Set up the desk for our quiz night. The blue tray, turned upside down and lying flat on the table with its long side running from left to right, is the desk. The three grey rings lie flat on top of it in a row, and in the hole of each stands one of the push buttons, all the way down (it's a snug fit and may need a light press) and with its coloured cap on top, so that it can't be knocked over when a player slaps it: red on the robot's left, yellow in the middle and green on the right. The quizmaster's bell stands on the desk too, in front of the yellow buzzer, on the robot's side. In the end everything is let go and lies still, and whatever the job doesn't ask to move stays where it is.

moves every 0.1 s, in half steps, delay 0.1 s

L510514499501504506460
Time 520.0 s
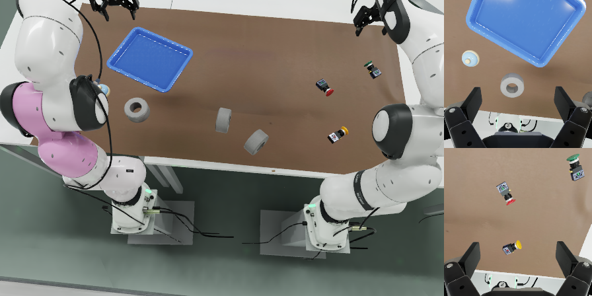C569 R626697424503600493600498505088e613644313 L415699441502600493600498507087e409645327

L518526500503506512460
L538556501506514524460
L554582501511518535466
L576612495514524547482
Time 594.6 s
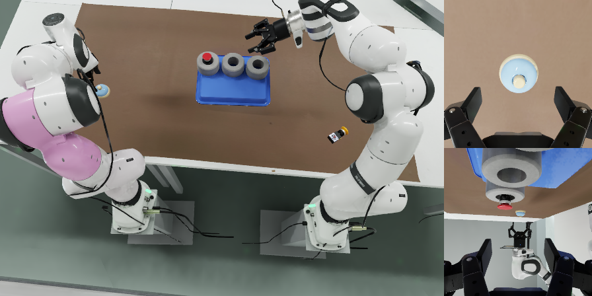C569 R532733446412545487516501401065e611660345 L369766421500600497500497400087e405644323

R677480454 L492508497
R677484456 L491508495
R675488458 L493506495
R671492460 L496504496
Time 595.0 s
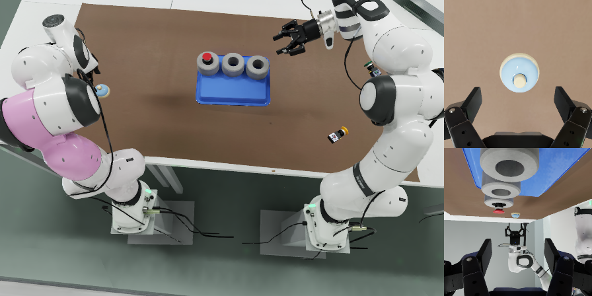C569 R559731442412546487516501401065e618656340 L368767421500600499499499400087e405644323

R667494463
R652496466
R636494470
R610494476
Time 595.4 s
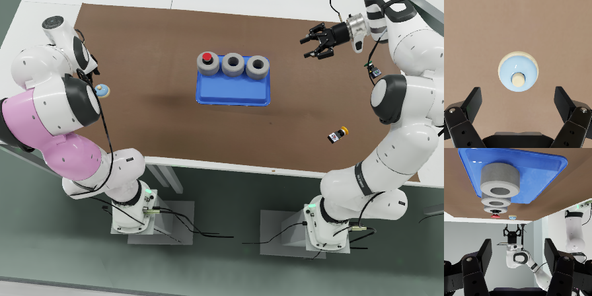C569 R581730438412545487515501401065e623655338 L368768420500600499498499400087e405644323

R591492482
R563494488500494500500
R545496492500494500500
R526500496500492500500
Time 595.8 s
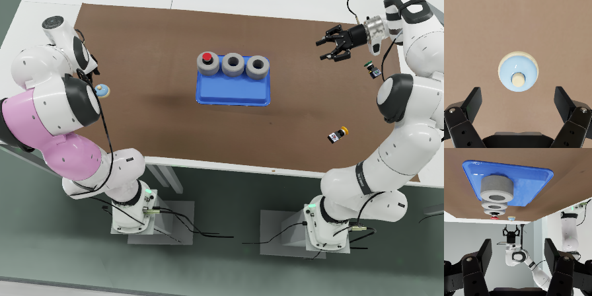C569 R595729436412546488514501401065e626655337 L368768420500600499498499400087e405644323

R516502497500492500500
R512502497500492502500
R512502497500492502500
R510502499498494502500
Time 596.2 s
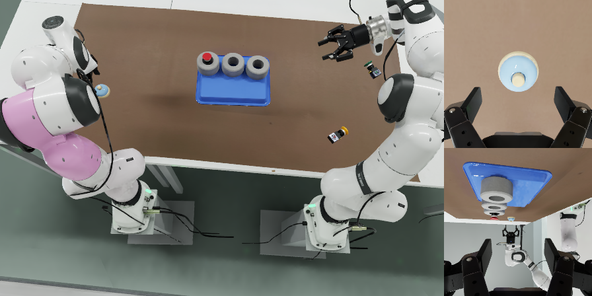C569 R596729435412546488514502401065e627656337 L368768420500600499498499400087e405644323

R512502499498494502500
R510504501
R510504501
R506502501
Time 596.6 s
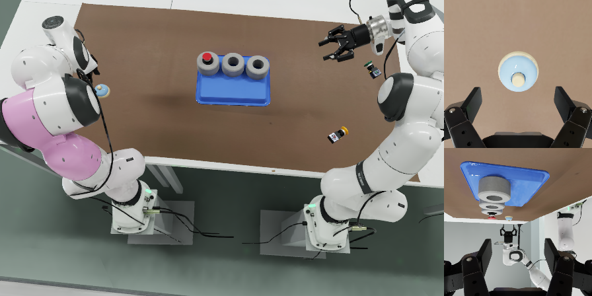C569 R597730435412545485517501401065e627657338 L368768420500600499498499400087e405644323

hold
hold
R498496498
R498498498
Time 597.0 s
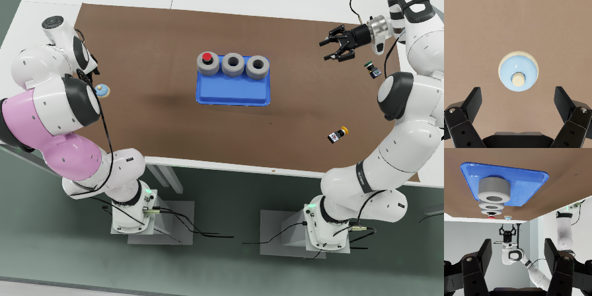C569 R598730436412545485517501402065e628657339 L368768420499600499498499400087e405644323

R498498496
R498498496
R498498496
R498498496
R498498496
R498498496
R498498496
R498498496
R498500496
R498500496
R498502496
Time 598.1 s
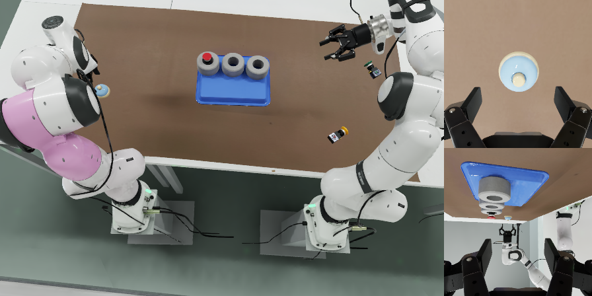C569 R598729436412545485517501402065e628657339 L368768420500600499499499400087e405644323

R498502498
hold
hold
hold
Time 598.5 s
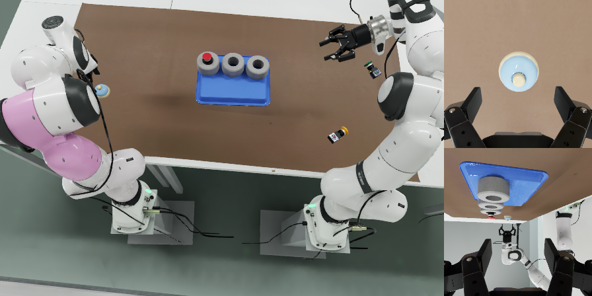C569 R597729435412545485517501402065e628657338 L368768420500600499499499400087e405644323

hold
L502514500
L502528500
L502548500
L500566502
L498578504
L497582506
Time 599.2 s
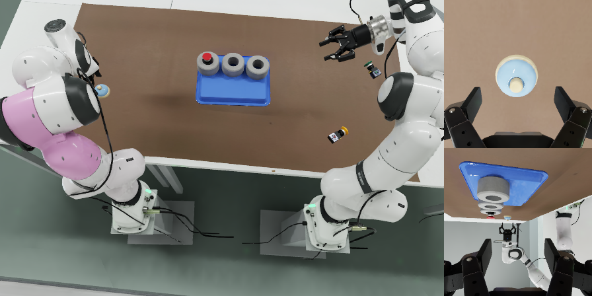C569 R597729435412545485518501402065e628657338 L368772420500600499499499400087e404644324

L497570506
L497556508
L497536508
L497522508
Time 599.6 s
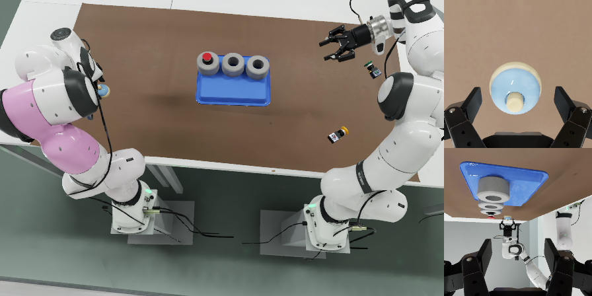C569 R597729435412545485517501402065e628657338 L368780419500600499499499400087e402645330

L497514506
L497510506
L497510506
L498510504
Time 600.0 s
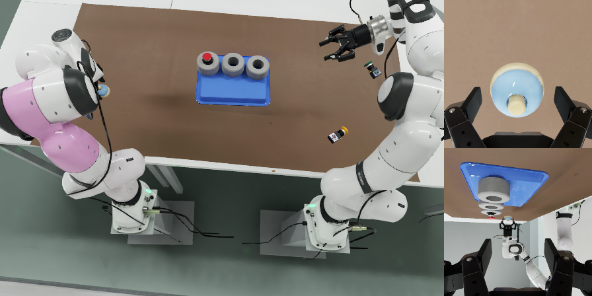C569 R597730435412545485517501402065e628657338 L368781420500600499499499400087e402646331

L498508502
L498504500
hold
hold
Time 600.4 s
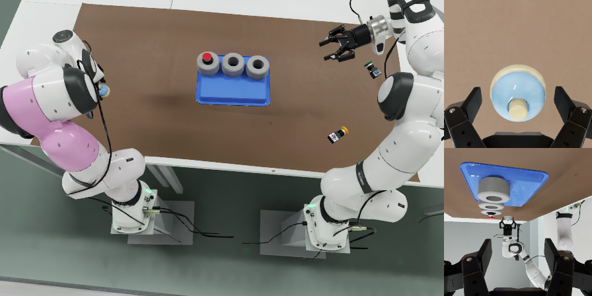C569 R597730435412545485517501402065e628657338 L368783420500600499498499400087e401646332

L498496500
L498496500
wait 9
L500500498498500500460
L500500498498500500460
L500500498498500500460
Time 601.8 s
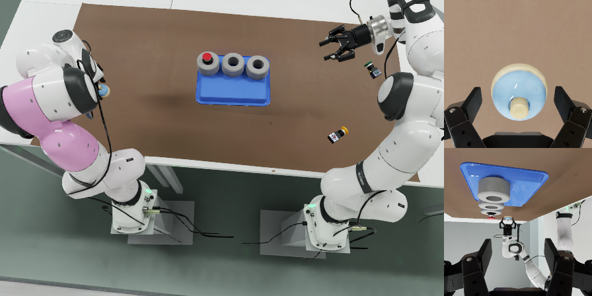C569 R597730435412545485517501401065e628657338 L368783421500600499499499400071e401646332

L500500498498500500460
L500502498498500500460
L500502498498500500460
L500484498498500500460
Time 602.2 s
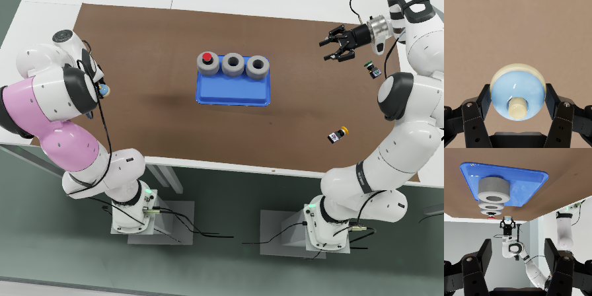C569 R597730435412545485517501401065e628657338 L368783420500600499499499400067e401646332

L500466498
L520436500500504502490
L538412501500508502490
L588416498502518502490
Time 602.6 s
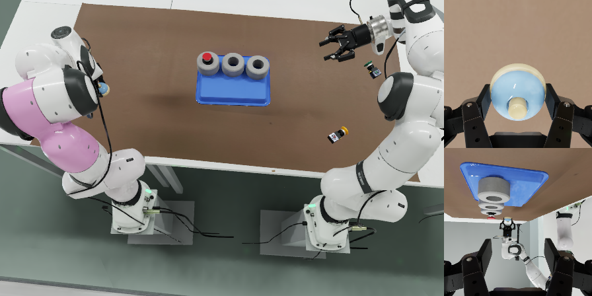C569 R597730435412545485517501401065e628657338 L370777421500600498497498400067e403645328

L630426496502526502490
L662446493502532502490
L678462488502536502490
L677472484502536500490
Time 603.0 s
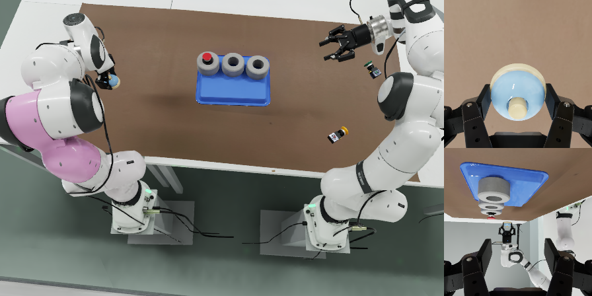C569 R597730435412545485517501401065e628657338 L388767423499600498485498401067e408644321

L675476484502536498490
L673476484502534498490
L673478486502534496490
L678480488501534494490
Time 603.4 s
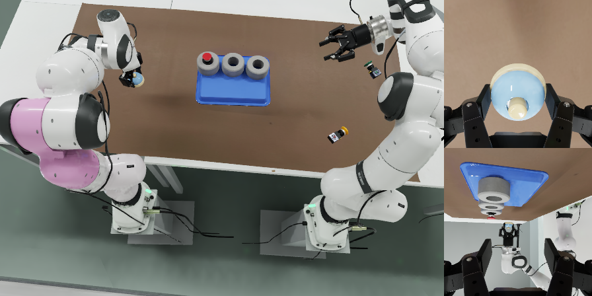C569 R597730435412545485517501401065e628657338 L414762422497600499465497406067e412643316

L680480492499534494490
L681484498499534494490
L683488501497534494490
L685498505497536492490
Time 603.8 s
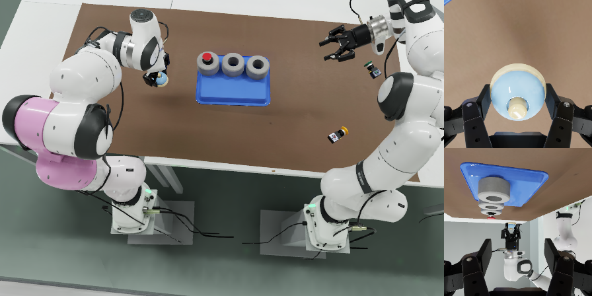C569 R597730435412545485517501401065e628657338 L444758420496600501446499416067e415643315

L687508507495536492490
L688516511493536495490
L686522511493536495490
L686524515494536497490
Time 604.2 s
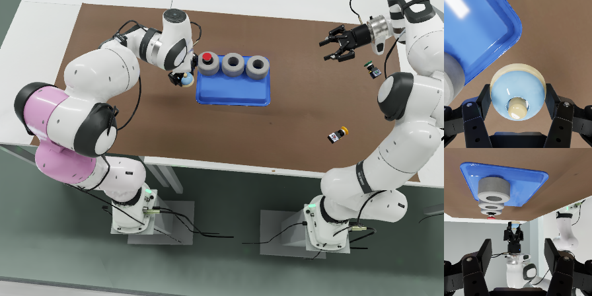C569 R597730435412545485517501401065e628657338 L468757419498600502433500426067e417644320

L686524517494536499490
L684524517494536499490
L684524517494536499490
L656542518494530497490
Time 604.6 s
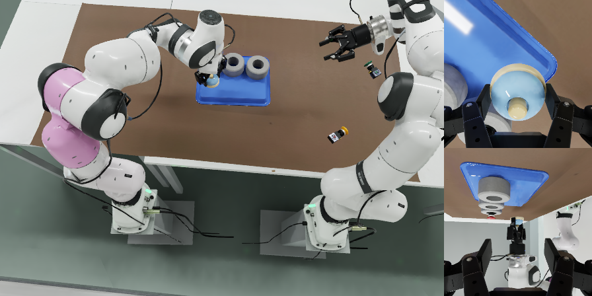C569 R597729435412545485517501401065e628657338 L497758419497600502418499442067e423648335

L628560516494524497490
L580578515494514497490
L545584514496508496490
L525570514498504496490
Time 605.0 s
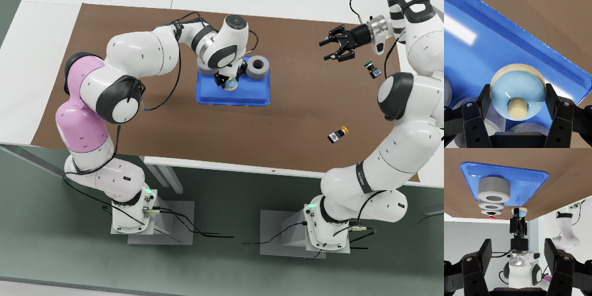C569 R597729435412545485517501401065e628657338 L511767419496600500413497450067e428654347

L517550512
L515528511
L515514511
L515506511501500494490
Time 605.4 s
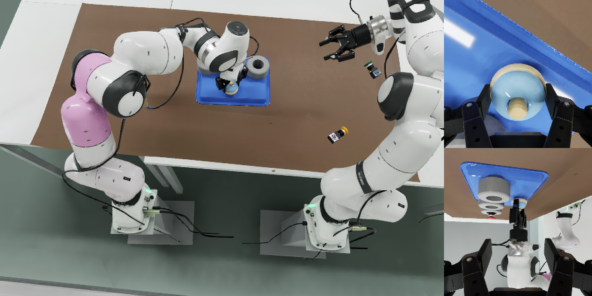C569 R597729435412545485517501401065e628657338 L511773420496600499413496451067e429657351

L515506511501500494490
L515506509
L515506509
L511508507
L509508505
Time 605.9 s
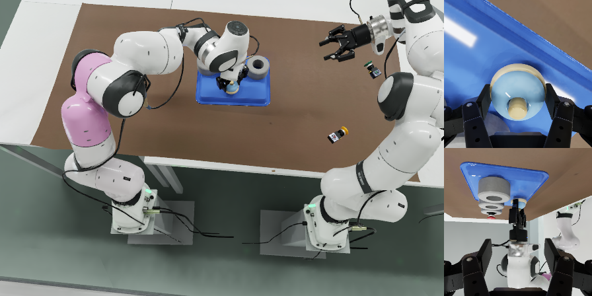C569 R597729435412545485517501401065e628657338 L512773421498600500413498451067e430657351

L504506504
L502504502
hold
hold
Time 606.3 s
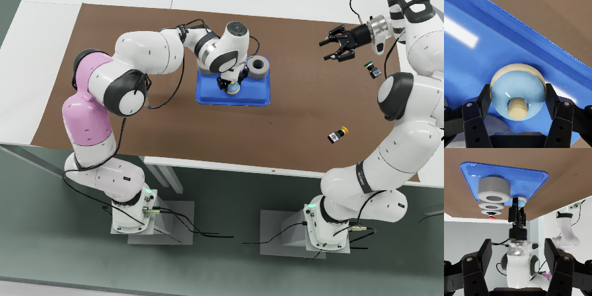C569 R597729435412545485517501401065e628657338 L513774421499600500413499451067e430657352

hold
hold
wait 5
R510506503497504492500 L500508498
R521510506495508486500 L498520498
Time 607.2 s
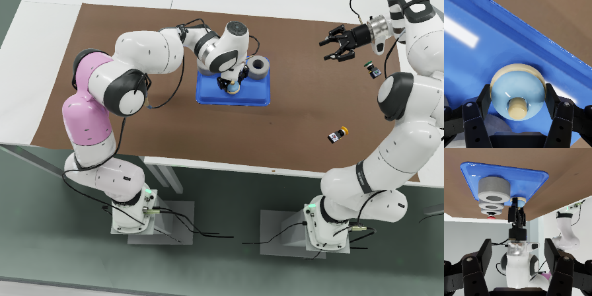C569 R598730436412545485517501401065e628657338 L513774421499600500413499451067e430658352

R545520512487516473500 L498524498
R568530514482522461500 L498526500
R594542518477530448500 L498522500
R610546522472536438500 L498516500
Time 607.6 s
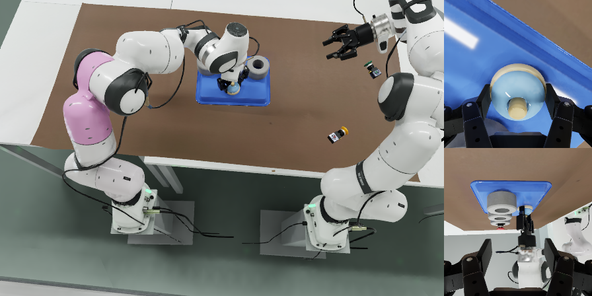C569 R605734439418557492504491400065e627656337 L513776421499600499413499451067e430658353

R621550525470540432500 L496506500502500502518
R623552527467542429500 L496502500502500502518
R625554529465542429500 L496502500502500502518
R625554531465542429500 L496502500502500502514
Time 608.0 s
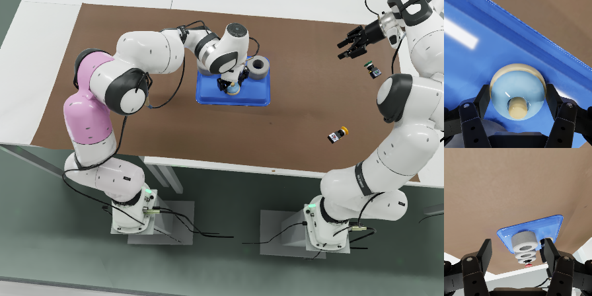C569 R623741444441580497475478406065e625655336 L513776421499600499413499451083e430658353

R628556535465542429500 L496484500
R632560540465542429500 L496468500
R635564544465542429500 L488430499
R637568548465542429500 L476398496
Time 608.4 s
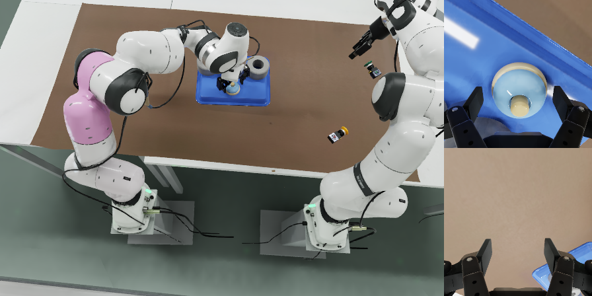C569 R639746447467594493448476418065e624657339 L514775422499600500413499451084e430658352

R637566550466542431500 L427382491
R635564550466542431500 L384380484
R624556543466538437500 L347390478
R616548538466534441500 L323404470
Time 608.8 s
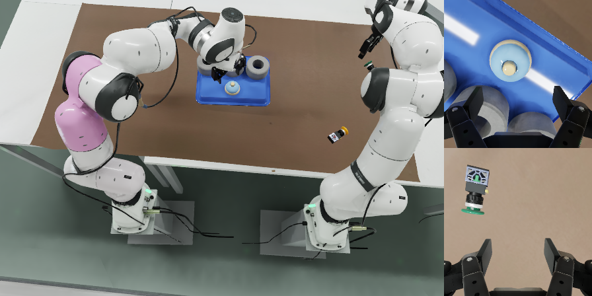C569 R659756453498598480422487439065e623668352 L503757425499600501413499451084e425652342

R593548530474524452500 L314418461
R577552525478518460500 L313426457
R554544515483510471500 L315434457
R537534507488504481500 L319438456
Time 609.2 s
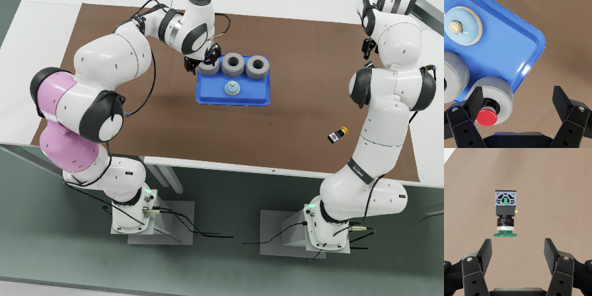C569 R668763456511595471414495450065e623680362 L479746424497600500413498452084e419645327

R526514502491500487500 L323446456
R520500496493498489500 L327454458497498494500
R517492492493498491500 L346462458497498492500
R517494490493498491500 L364470458497500492500
